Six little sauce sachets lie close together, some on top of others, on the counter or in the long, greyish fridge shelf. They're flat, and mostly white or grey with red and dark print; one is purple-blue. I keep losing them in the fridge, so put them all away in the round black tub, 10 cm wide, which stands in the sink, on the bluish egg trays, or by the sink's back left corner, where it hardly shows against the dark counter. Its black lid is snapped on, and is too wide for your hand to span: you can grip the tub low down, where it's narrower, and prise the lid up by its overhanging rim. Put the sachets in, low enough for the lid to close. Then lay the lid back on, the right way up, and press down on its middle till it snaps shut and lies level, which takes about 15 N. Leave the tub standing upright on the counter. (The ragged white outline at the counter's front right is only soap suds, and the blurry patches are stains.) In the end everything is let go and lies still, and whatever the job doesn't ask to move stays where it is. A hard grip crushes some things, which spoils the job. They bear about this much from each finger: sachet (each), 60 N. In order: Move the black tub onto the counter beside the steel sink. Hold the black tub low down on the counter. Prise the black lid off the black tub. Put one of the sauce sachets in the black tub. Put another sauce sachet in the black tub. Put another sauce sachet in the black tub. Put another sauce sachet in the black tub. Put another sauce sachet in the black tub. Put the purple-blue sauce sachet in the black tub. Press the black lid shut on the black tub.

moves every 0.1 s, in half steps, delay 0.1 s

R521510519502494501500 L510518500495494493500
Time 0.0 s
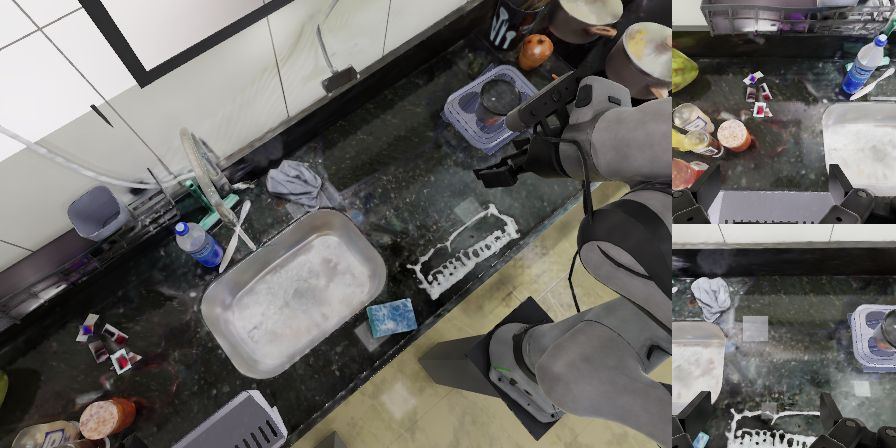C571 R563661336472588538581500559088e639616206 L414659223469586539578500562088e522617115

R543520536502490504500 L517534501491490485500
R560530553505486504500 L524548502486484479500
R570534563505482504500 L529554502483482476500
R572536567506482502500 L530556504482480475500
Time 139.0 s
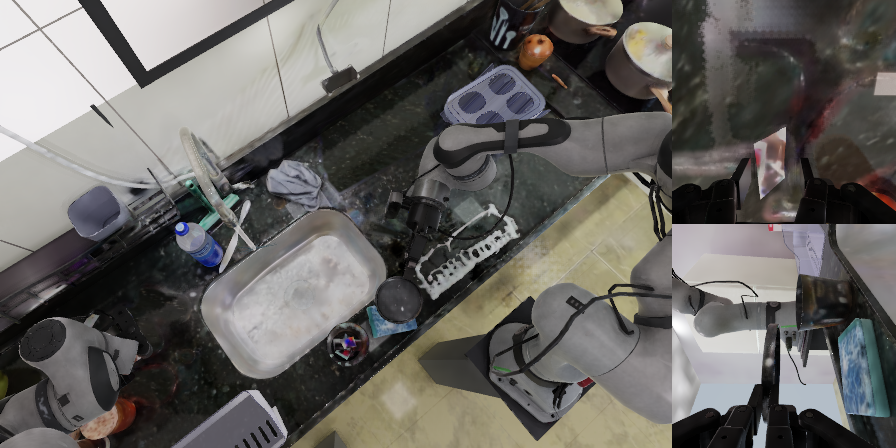C571 R535727296469504405501600503010e644652325 L369756250489599489563498422044e436610195

L489510501
L490506503
L492502504
L495502503
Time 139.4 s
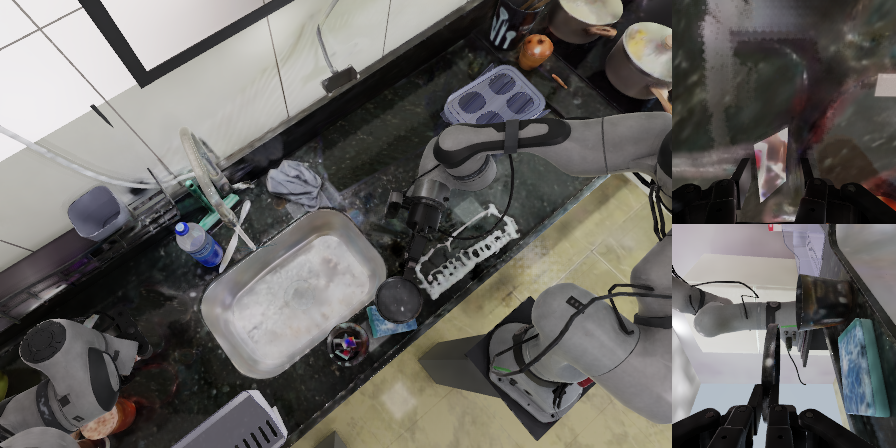C571 R535727296469504405501600503010e644652325 L369757250489599490563499423044e435611195

hold
hold
hold
hold
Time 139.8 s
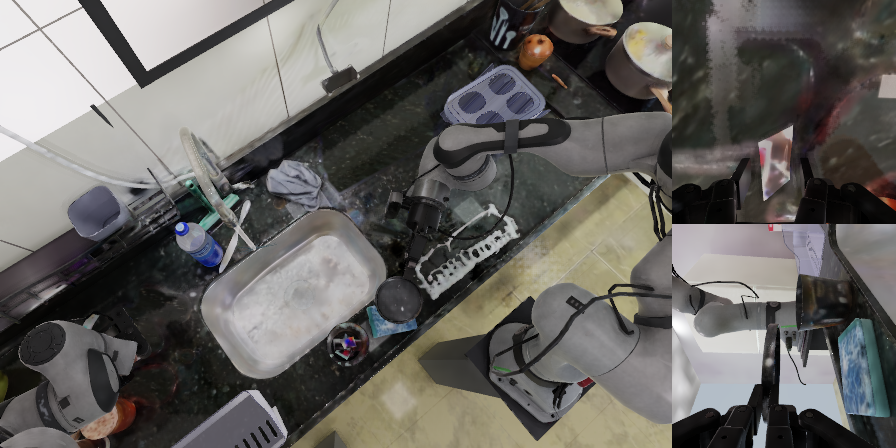C571 R535727296469504405501600503010e644652325 L368758250489599491564500423044e435611195

hold
hold
hold
L501498496
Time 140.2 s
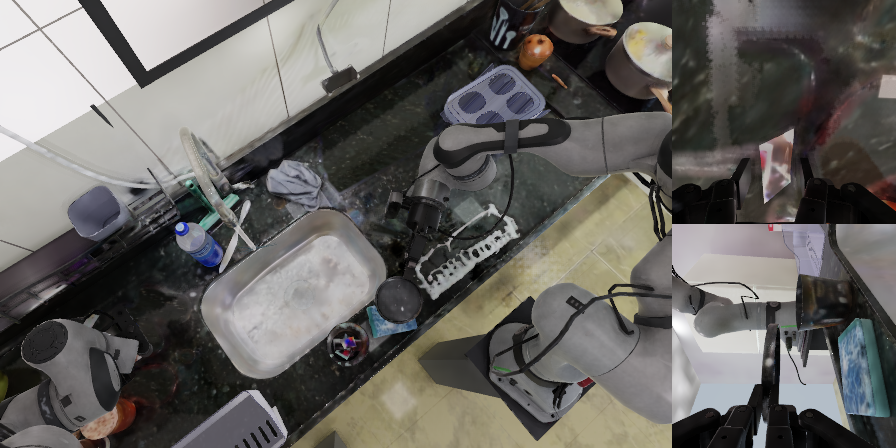C571 R535727296469504405501600503010e644652325 L368758250488599490564500424044e435611196

L500498497
L500498497
hold
L500498497500502500460
L500498497500502500460
L500498497500502500460
L501500496498502499467
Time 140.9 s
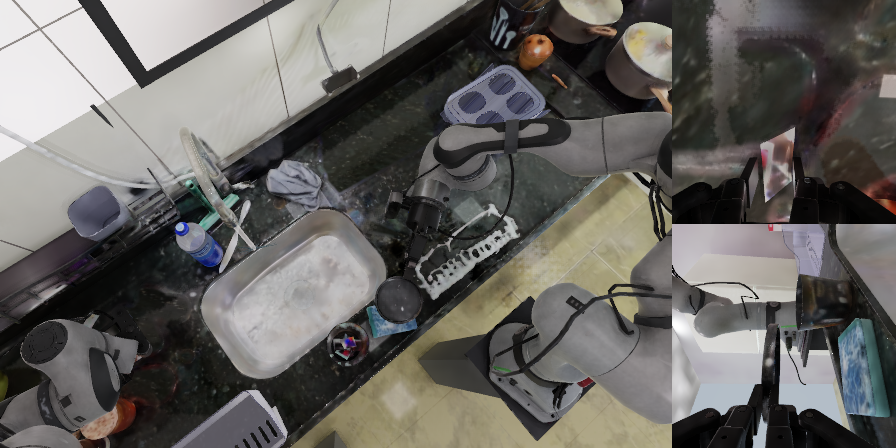C571 R535727296469504405501600503010e644652325 L368757251488599491564501423029e435611196

L505496494498500499475
L505496494498500499475
L505496494498500499476
L505496494
L505496494
L505496494
L505496494
L512462497
L520430501
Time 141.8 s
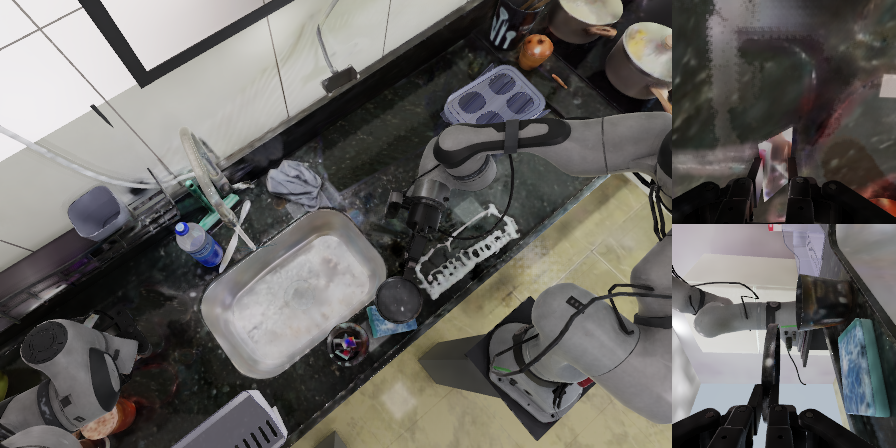C571 R535727296469504405501600503010e644652325 L368757250488599490564500423023e436611195

L546424506
L574428510
L598444509
L582466506
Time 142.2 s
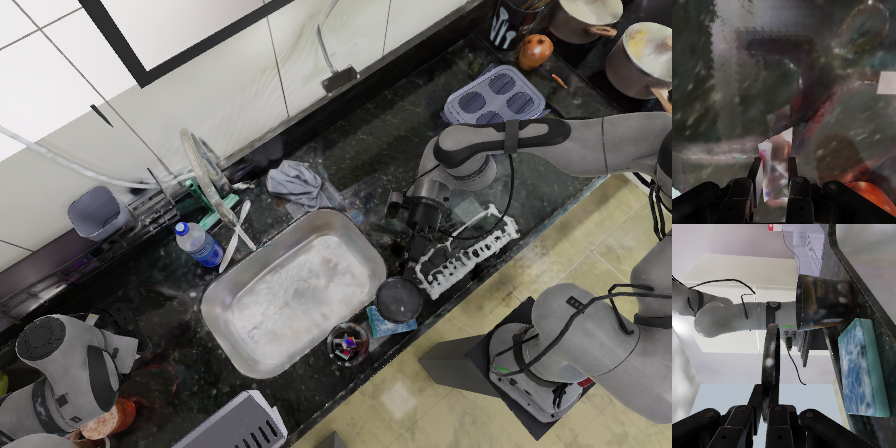C571 R535727296469504405501600503010e644652325 L372749251487599490563500423023e441606193

L583474505
L586476504
L596474508
L578474508
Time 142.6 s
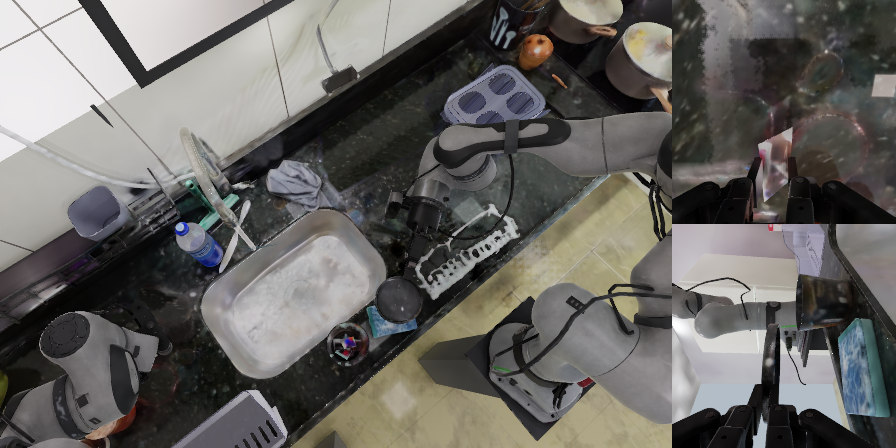C571 R535727296469504405501600503010e644652325 L384745252487599489563499422023e447601191

L582472509504498498490
L585472509504500498490
L595472509504502495490
L578476511
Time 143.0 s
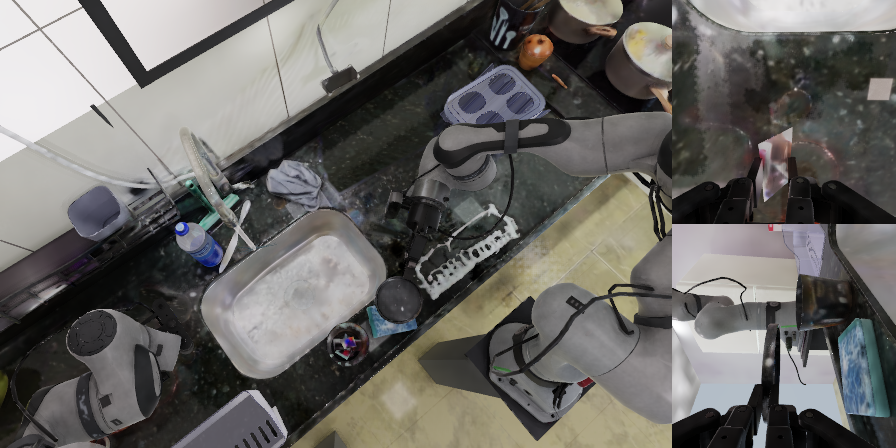C571 R535727296469504405501600503010e644652325 L396743252488599489562499422023e454598189

L581476511505502497490
L584476510505502497490
L594476514505504497490
L577478513505502497490
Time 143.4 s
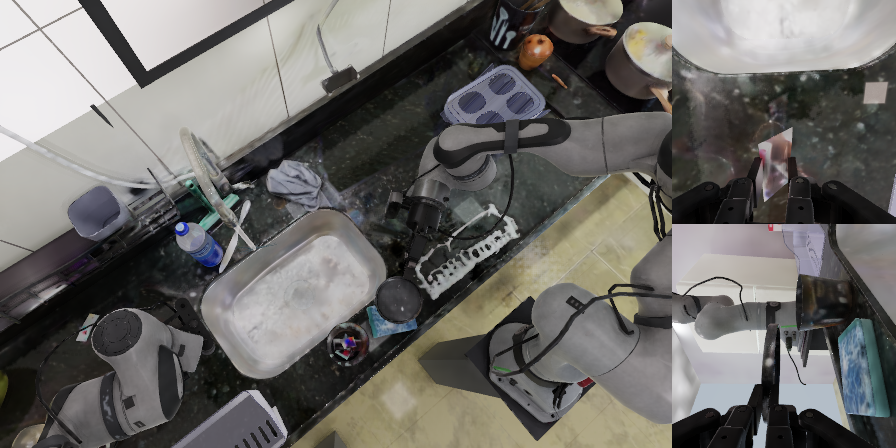C571 R535727296469504405501600503010e644652325 L408741253489599490560498420023e459595186

L578478514507502498490
L583476515507502498490
L593476515507504498490
L574478516507502498490
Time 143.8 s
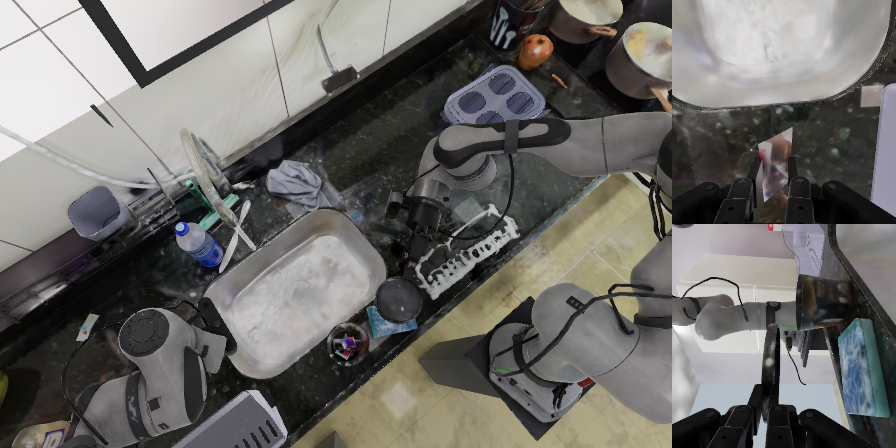C571 R535727296469504405501600503010e644652325 L420739253491599491557498418023e465593184

L577476515507502498490
L582476516507502498490
L592476517508504496490
L576478517507502498490
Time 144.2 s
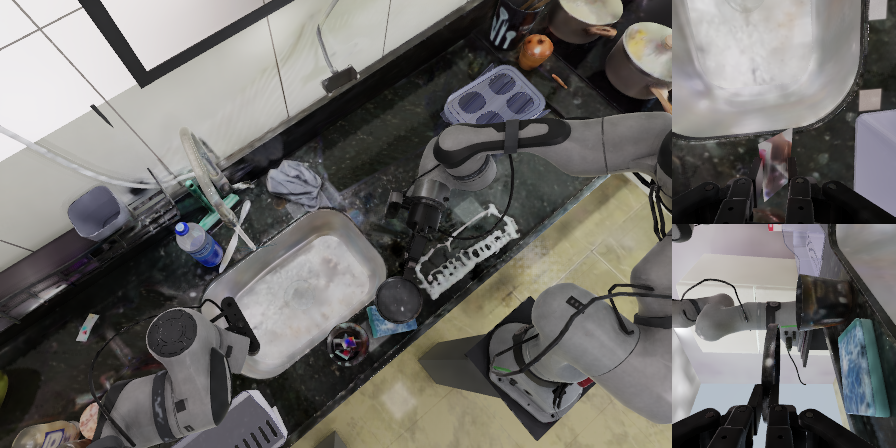C571 R535727296469504405501600503010e644652325 L431738254492599492555498416023e471591181

L577476515507504498490
L582476516507504498490
L592474517505504497490
L574478516505502497490
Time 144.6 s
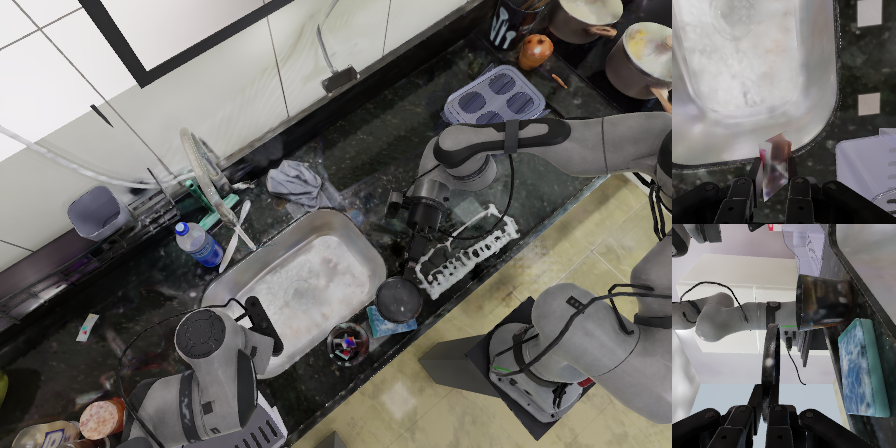C571 R535727296469504405501600503010e644652325 L443736255493600493552498414023e476590178

L578476514505502497490
L581474514505502497490
L594474514504504495490
L577476513
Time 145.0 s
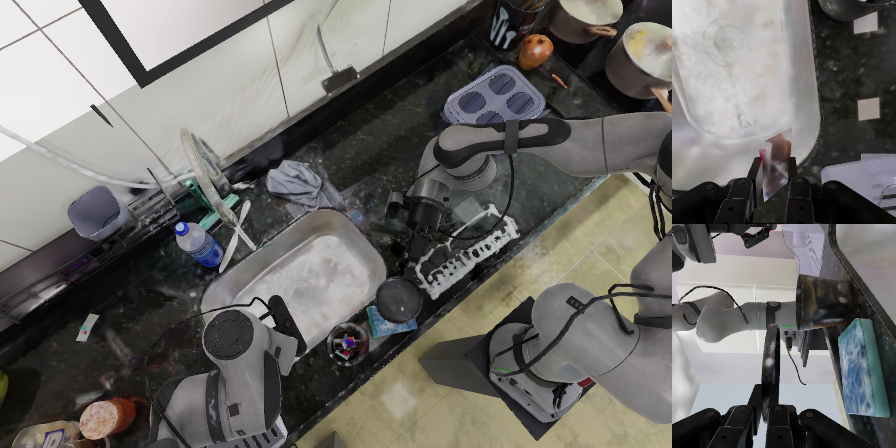C571 R535727296469504405501600503010e644652325 L454735257494600495549498413023e481589175

L580474512504504498490
L584474513505504497490
L596474515505504497490
L578476514504502495490
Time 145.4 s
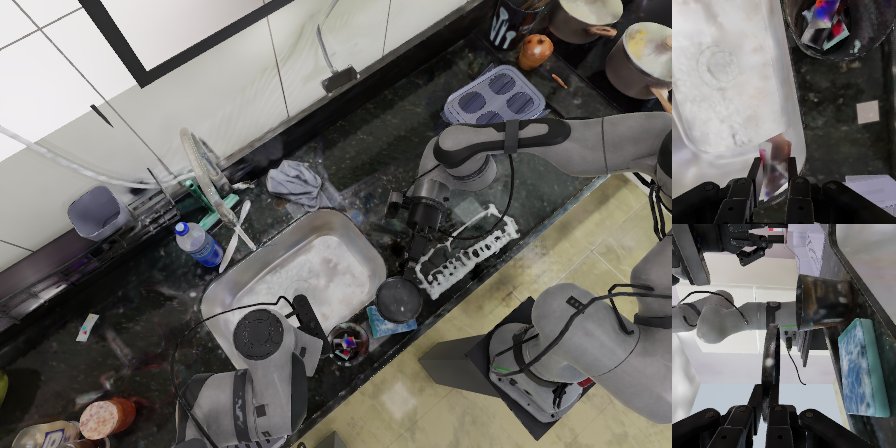C571 R535727296469504405501600503010e644652325 L466733257495600496546499411023e485589172

L581476514504502495490
L586476514504502495490
L596474515504504495490
L581478514504502495490
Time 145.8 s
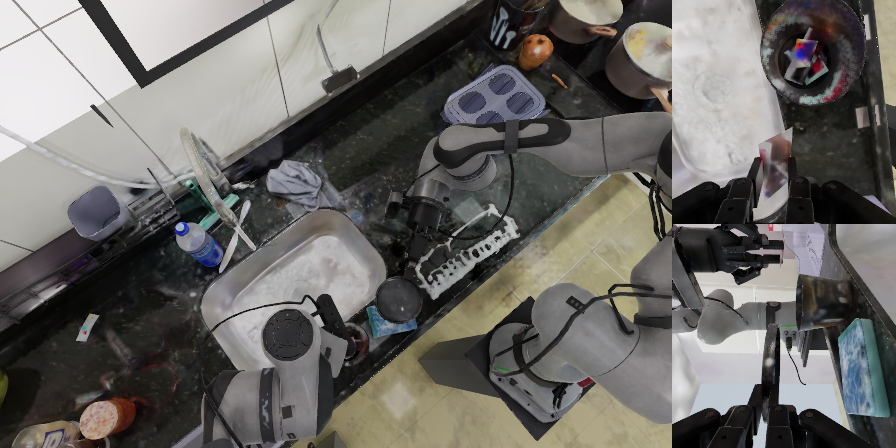C571 R535727296469504405501600503010e644652325 L477731258496600497543499410023e488589170

L584476516504502495490
L584474516504502495490
L586474517504502495490
L585474519504502495490
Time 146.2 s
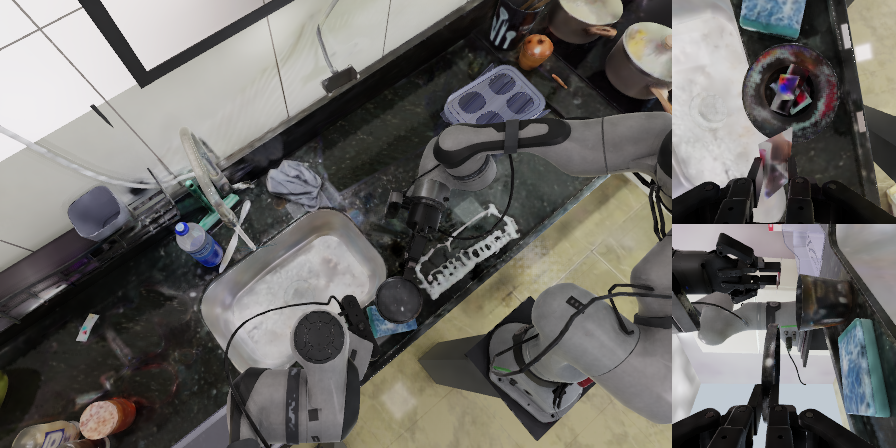C571 R535727296469504405501600503010e644652325 L488730258497600498540500408023e490589167

L563476520502502494490
L551490520502500494490
L541502520502498494490
L538510520502498494490
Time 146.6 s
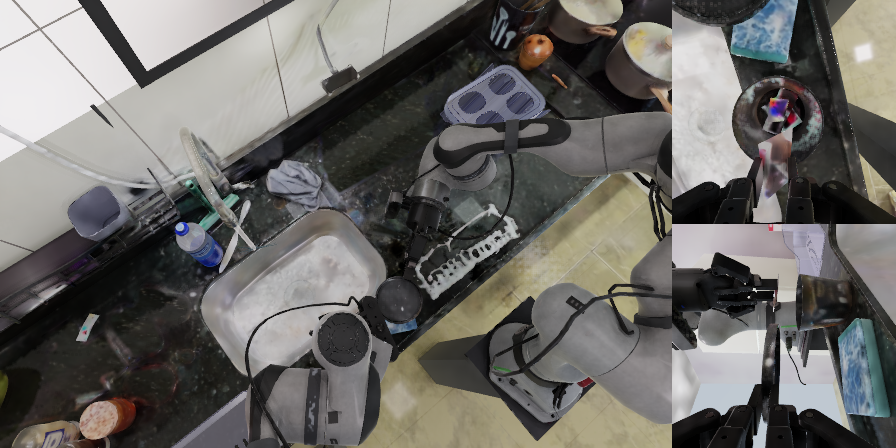C571 R535727296469504405501600503010e644652325 L495729258497600499538500408023e491589166

L538514520502498494490
L537516524502498494490
L536518526503500492490
L532518528505500494490
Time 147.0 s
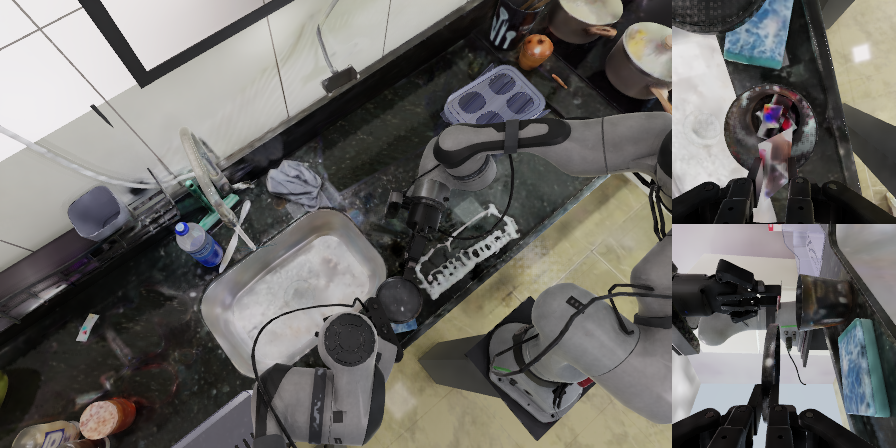C571 R535727296469504405501600503010e644652325 L498731258497600498538499408023e491589168

L532518528505500494490
L527514527504500495490
L526510526
L520504526
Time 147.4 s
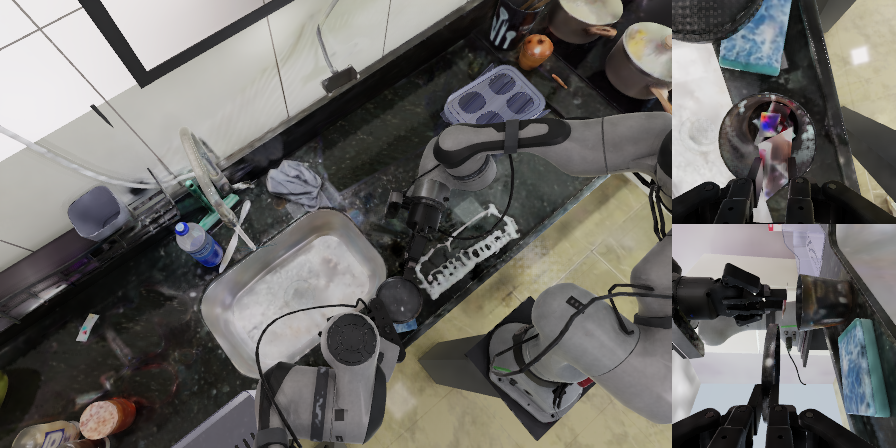C571 R535727296469504405501600503010e644652325 L499733258499600498538499407023e490589170

L519500528
L519498528505498497490
L519498528505498497490
L517500524
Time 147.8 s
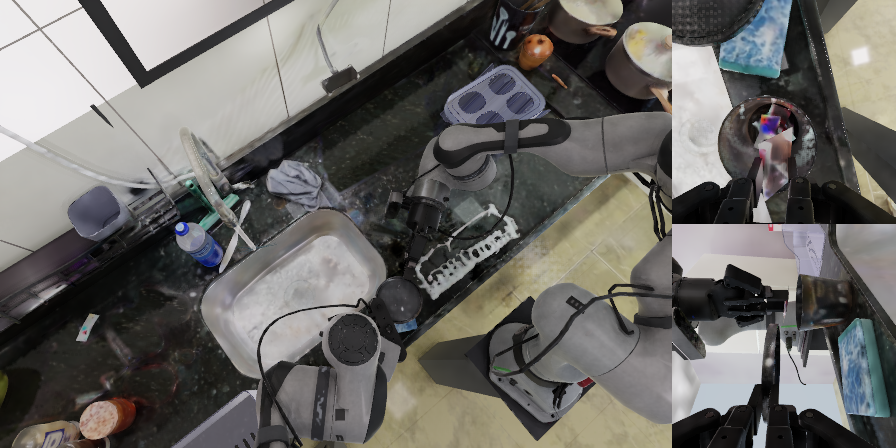C571 R535727296469504405501600503010e644652325 L500733258499600499538499408023e490589171

L511500519
L506500512
L501500506
hold
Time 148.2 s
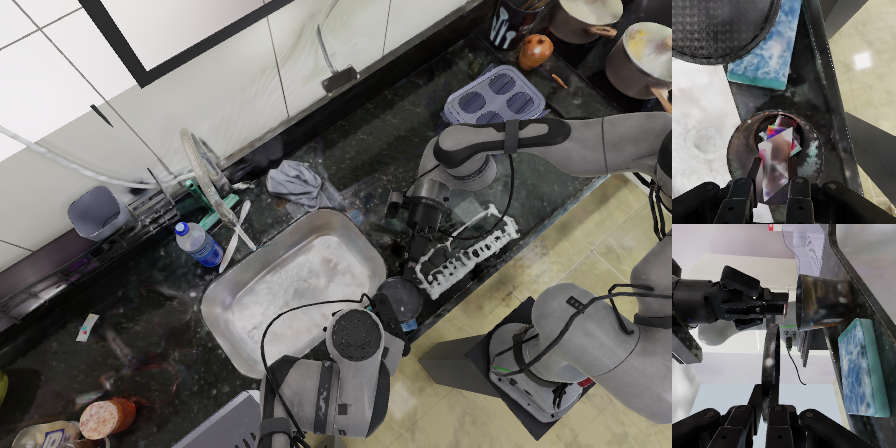C571 R535727296469504405501600503010e644652325 L502733261500600500539500408023e489589173

hold
hold
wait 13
L497520498
L497542498
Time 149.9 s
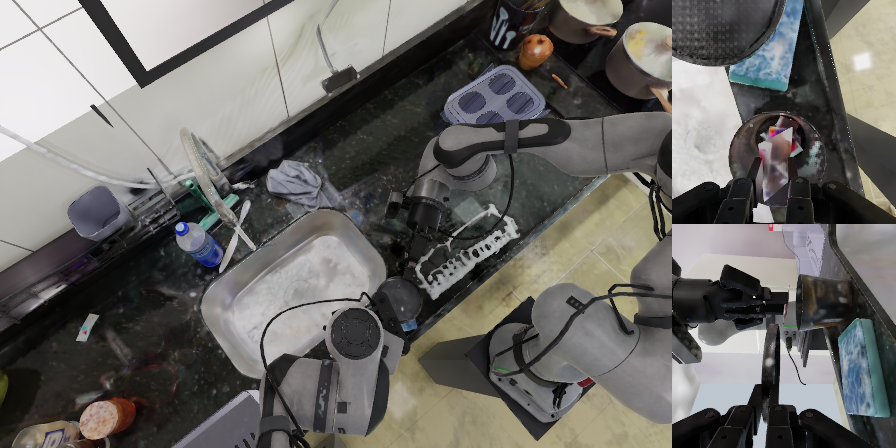C571 R535727296469504405501600503010e644652325 L502733261500600500539500408023e489589174

L497564498
L504578498
L510574500497498495490
L515566504498498493490
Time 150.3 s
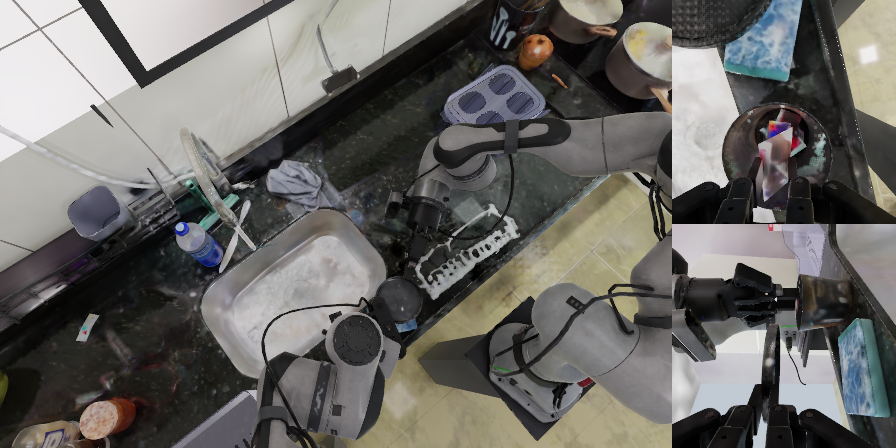C571 R535727296469504405501600503010e644652325 L500739260497600501538502407023e487590178

L515546507498498493490
L512530507498498493490
L510518510499498494514
L507510511498498496508
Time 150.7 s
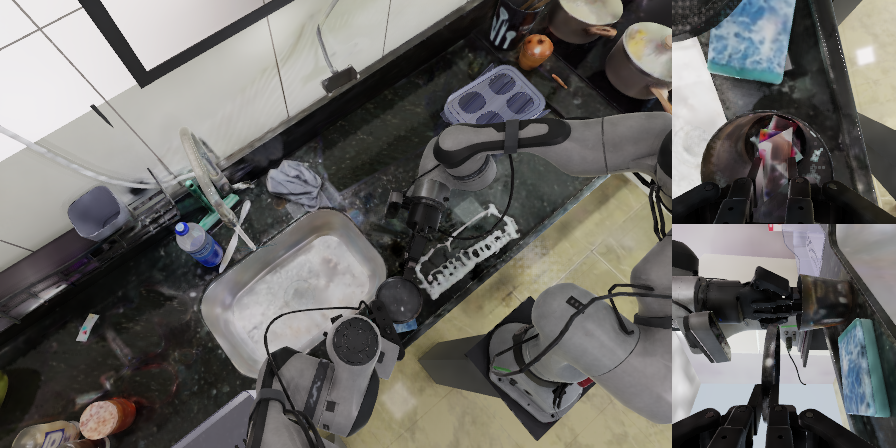C571 R535727296469504405501600503010e644652325 L501745259498600500537501407023e483592185

L506508512500498497508
L506508512
L507510511
L507508508
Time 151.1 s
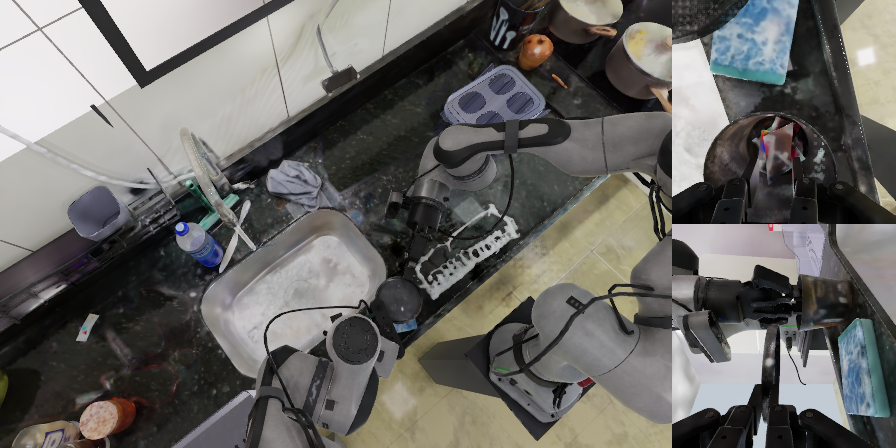C571 R535727296469504405501600503010e644652325 L501745260498600501538501407031e483592186

L508508503
L504504501
hold
hold
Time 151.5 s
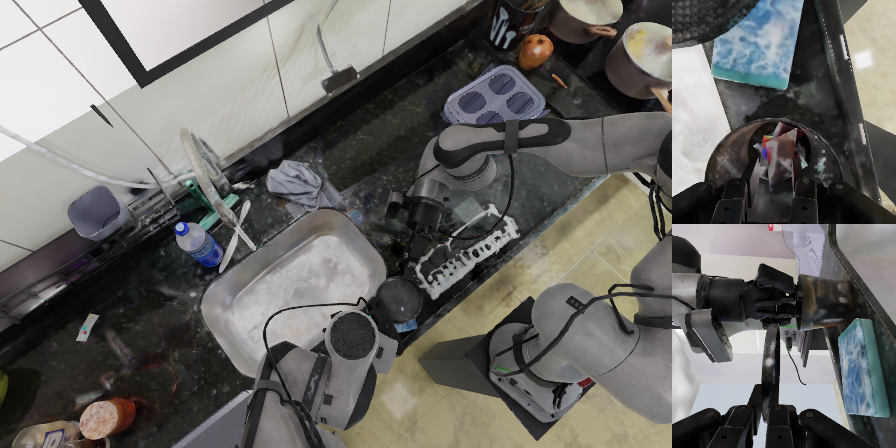C571 R535727296469504405501600503010e644652325 L501747261500600500538500408031e481593188

L501496498
L501450498
L498404499
L480380497
